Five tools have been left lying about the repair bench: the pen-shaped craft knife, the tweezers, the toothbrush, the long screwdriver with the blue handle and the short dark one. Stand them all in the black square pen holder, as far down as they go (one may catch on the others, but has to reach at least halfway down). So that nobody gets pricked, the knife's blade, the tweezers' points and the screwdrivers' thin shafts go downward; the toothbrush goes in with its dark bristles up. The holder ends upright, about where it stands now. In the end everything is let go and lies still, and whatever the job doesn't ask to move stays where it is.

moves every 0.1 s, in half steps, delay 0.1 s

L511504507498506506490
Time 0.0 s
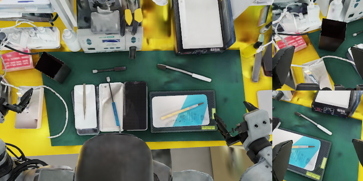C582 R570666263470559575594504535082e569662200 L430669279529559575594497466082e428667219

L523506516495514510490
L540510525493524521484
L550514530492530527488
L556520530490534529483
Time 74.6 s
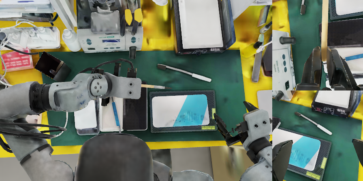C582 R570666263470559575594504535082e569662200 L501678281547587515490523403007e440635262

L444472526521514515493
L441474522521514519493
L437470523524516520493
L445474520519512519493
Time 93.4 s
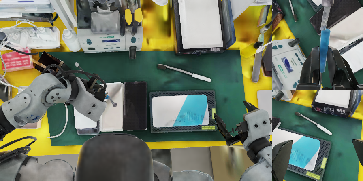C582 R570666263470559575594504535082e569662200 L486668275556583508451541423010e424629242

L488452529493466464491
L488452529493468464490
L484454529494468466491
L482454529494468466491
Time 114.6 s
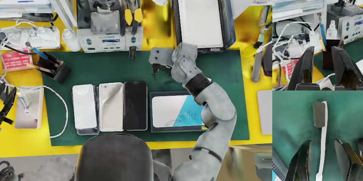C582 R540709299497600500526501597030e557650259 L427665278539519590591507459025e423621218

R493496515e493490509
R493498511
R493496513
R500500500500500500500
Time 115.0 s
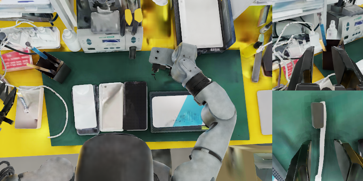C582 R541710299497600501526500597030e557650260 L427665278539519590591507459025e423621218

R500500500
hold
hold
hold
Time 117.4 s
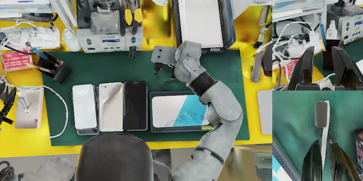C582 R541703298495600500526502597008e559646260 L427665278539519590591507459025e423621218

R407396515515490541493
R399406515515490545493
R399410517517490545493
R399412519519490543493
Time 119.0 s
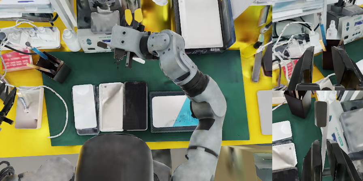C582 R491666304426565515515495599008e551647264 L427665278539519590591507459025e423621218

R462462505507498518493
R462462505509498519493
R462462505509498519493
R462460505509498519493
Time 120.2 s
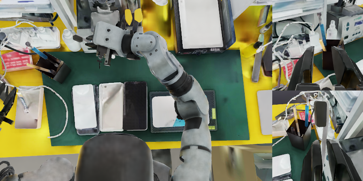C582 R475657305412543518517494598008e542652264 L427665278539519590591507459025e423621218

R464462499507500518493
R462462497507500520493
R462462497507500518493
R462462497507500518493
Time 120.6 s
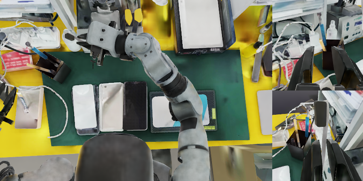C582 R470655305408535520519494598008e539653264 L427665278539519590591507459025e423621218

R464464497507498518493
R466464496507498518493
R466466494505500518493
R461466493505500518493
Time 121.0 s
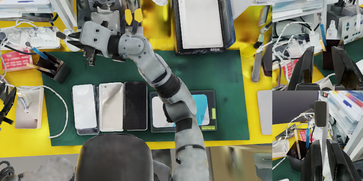C582 R465652305406527521521495598008e535655263 L427665278539519590591507459025e423621218

R461466493505500520493
R463466493507500518493
R467468492507502516493
R469470490505502514493
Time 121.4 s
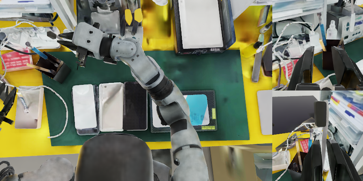C582 R459650304404518523523497597008e532657262 L427665278539519590591507459025e423621218

R469472490505500514493
R469472488505500514493
R471474490505500514493
R475476490505500512493
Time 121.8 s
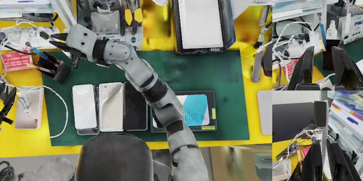C582 R456649304404512525525499597008e529658261 L427665278539519590591507459025e423621218

R475476490505500512493
R477476490505500510493
R477476490507498510493
R479476489507498508493
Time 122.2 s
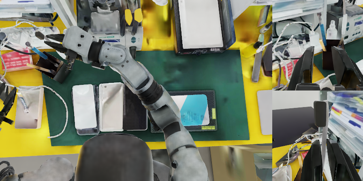C582 R453648303404507527527501596008e527659259 L427665278539519590591507459025e423621218

R479478487507498508493
R481478487505498508493
R483480487504498506493
R483480487504498506493
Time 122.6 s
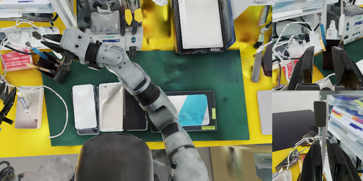C582 R451647303404504528528502596008e525660259 L427665278539519590591507459025e423621218

R483480487506498506493
R481478485507496508493
R481478485506496506493
R479478483504496506493
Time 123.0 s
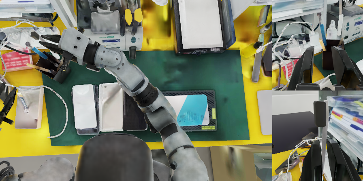C582 R450647303404502529529503596008e524660258 L427665278539519590591507459025e423621218

R479480483504498506493
R481480483504498506493
R481478485506496506493
R481478483507496508493
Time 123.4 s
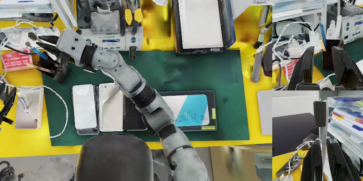C582 R449647302405501530530504595008e523661257 L427665278539519590591507459025e423621218

R481478485506496506493
R485478485506496506493
R487480487506496502493
R487476485506496504493
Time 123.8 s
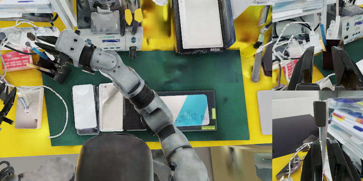C582 R448647302405499530530505595008e523661257 L427665278539519590591507459025e423621218

R487478485506496502493
R487478485506494502493
R487478483506494502493
R487478485506494504493
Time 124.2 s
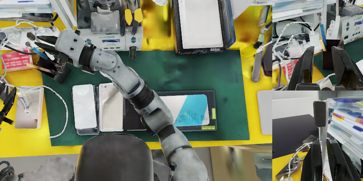C582 R448647302405499531531505595008e523661257 L427665278539519590591507459025e423621218

R487478485506494504493
R487478485506494504493
R487478485506494502493
R489478485506496502493
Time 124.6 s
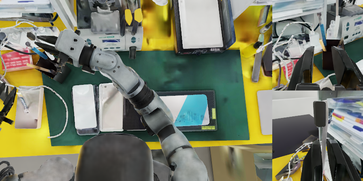C582 R448647302405499531531505595008e523661257 L427665278539519590591507459025e423621218

R489478485506496502493
R487476485508494503493
R487478485508494503493
R487480487506494504493
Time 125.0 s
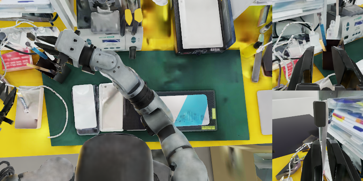C582 R448647302405499531531505595008e523661257 L427665278539519590591507459025e423621218

R487478485506494504493
R489480485506496502493
R489478485506496502493
R487478485506494502493
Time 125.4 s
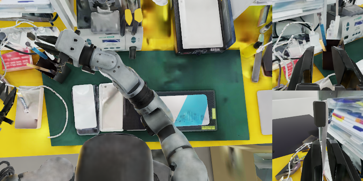C582 R448647302405499531531505595008e523661257 L427665278539519590591507459025e423621218

R487480485506494502493
R487478485506494504493
R489476485508496503493
R489478485506496504493
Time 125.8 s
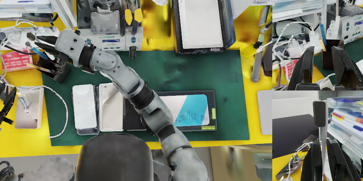C582 R448647302405499531531505595008e523661257 L427665278539519590591507459025e423621218

R487478485506494504493
R487478485506494502493
R487478485506494502493
R487476485508496501493
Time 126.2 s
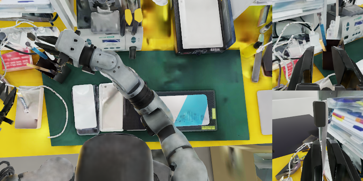C582 R448647302405499531531505595008e523661257 L427665278539519590591507459025e423621218

R487476487508496503493
R487476485508494503493
R487476485506494504493
R487478485506494502493
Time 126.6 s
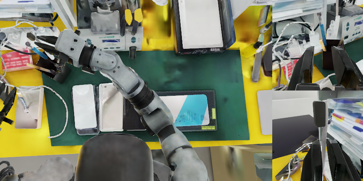C582 R448647302405499531531505595008e523661257 L427665278539519590591507459025e423621218

R489478485506494502493
R487478485506494502493
R487478485506494502493
R487476485506496502493
R489478485506496504493
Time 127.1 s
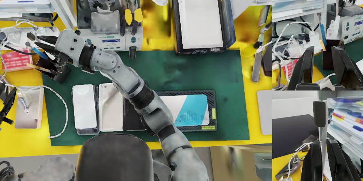C582 R448647302405499531531505595008e523661257 L427665278539519590591507459025e423621218

R489476485508494503493
R487474485508494503493
R487476485506494504493
R487478485506496502493
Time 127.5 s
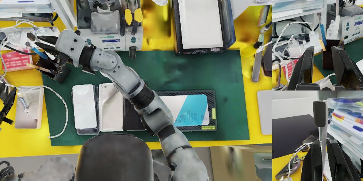C582 R448647302405499531531505595008e523661257 L427665278539519590591507459025e423621218

R487478485506494502493
R485480483508494503493
R485480481508492503493
R483482481510492503493
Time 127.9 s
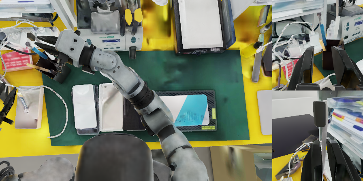C582 R448647302405499531531505595008e523661257 L427665278539519590591507459025e423621218

R482486479508492503493
R483486481510492503493
R482486479508492503493
R482486479508492503493
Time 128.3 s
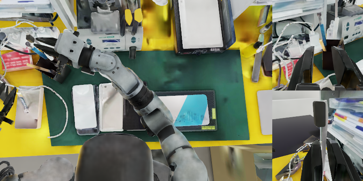C582 R447648301404498529529503596008e522662256 L427665278539519590591507459025e423621218

R485484481508492503493
R487486483508494503493
R487488485506494502493
R487488485506494502493
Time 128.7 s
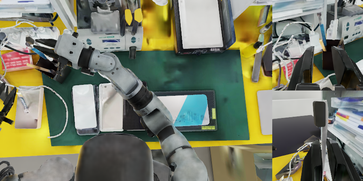C582 R446649301404497528528502596008e522662256 L427665278539519590591507459025e423621218

R487488485506494502493
R487486485506494504493
R487488485506494504493
R487490485506494504493
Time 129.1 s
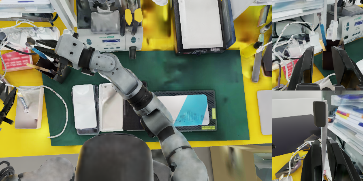C582 R446651301404498528528502596008e522662256 L427665278539519590591507459025e423621218

R487488483506494504493
R487488485506494504493
R487488485506494504493
R487488485506494502493
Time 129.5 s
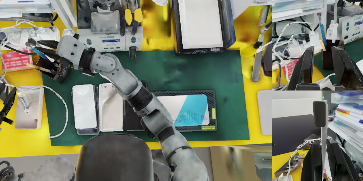C582 R447652301404497528528502596008e523663255 L427665278539519590591507459025e423621218

R487488483506494502493
R487488483506494504493
R487490485506496504493
R487488485506496504493
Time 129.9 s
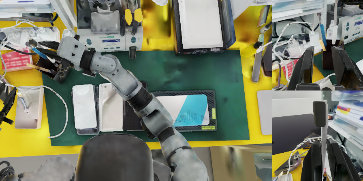C582 R447654301404497528528503596008e523664255 L427665278539519590591507459025e423621218

R487486485506494502493
R487486485506494504493
R487488485506494504493
R487488485506494504493
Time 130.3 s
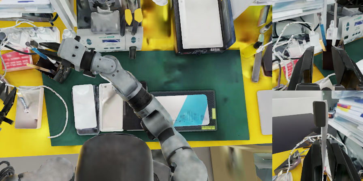C582 R447656301404497528528503596008e523664254 L427665278539519590591507459025e423621218

R485488485506494502493
R485488485506494504493
R485488485506494504493
R487488485506494504493
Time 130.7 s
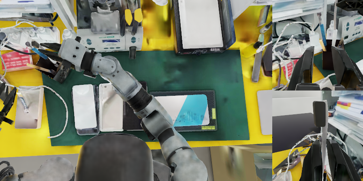C582 R447657301404498528528502596008e523665254 L427665278539519590591507459025e423621218

R487488485506494504493
R487488485506494504493
R485488485506494504493
R485486485506494502493
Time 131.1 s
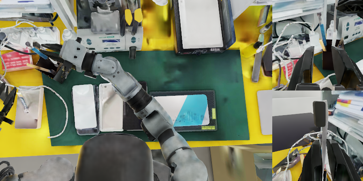C582 R447659301404497528528502596008e523665253 L427665278539519590591507459025e423621218

R485486485506494502493
R487488485506494504493
R487490485506494504493
R487488485506494504493
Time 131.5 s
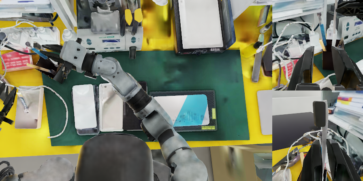C582 R447660301404498528528502596008e523665253 L427665278539519590591507459025e423621218

R485484485506494504493
R485484485506494504493
R485486485506494504493
R485488485506494504493
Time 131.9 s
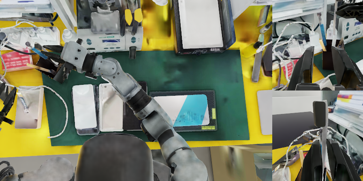C582 R447662301404498529528502596008e523666253 L427665278539519590591507459025e423621218

R485488485506494504493
R485486485506494504493
R485486485506494504493
R485488485506494502493
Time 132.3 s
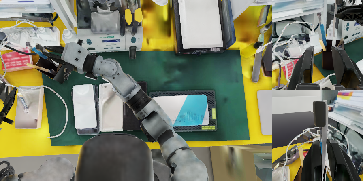C582 R447663301404498529529502596008e523666252 L427665278539519590591507459025e423621218

R485488485506494502493
R485488485506494504493
R485488485506494504493
R485488485506494504493
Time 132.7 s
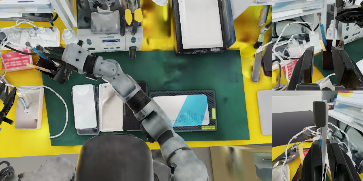C582 R447665301404498529529501596008e522666252 L427665278539519590591507459025e423621218

R485486485506494504493
R485486485504494504493
R485486485504494504493
R485488485506494504493
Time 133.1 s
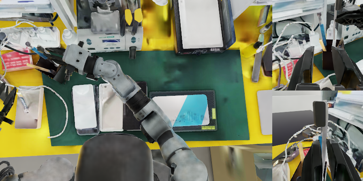C582 R447666301404498529529502596008e522666252 L427665278539519590591507459025e423621218

R485488487506494504493
R485488485506494504493
R485486485506494504493
R483484485506494504493
